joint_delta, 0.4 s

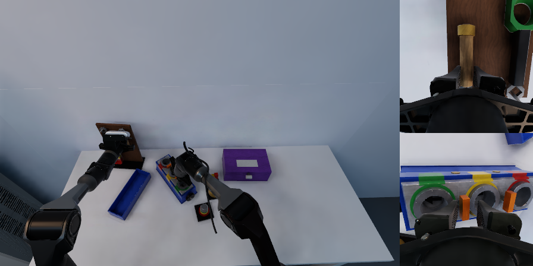R joints 38 128 -111 1 57 90, 415 31 103, 27 21 -94, 74 58 34, 25. L joints 0 104 -65 16 -20 -16, 538 271 232, 96 -9 -27, 9 100 -1, 20. Camera -60 -53 916, 67 -2 -74, -3 -100 0

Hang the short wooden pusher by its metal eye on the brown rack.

R500500500500500500484 L498501504492496507539
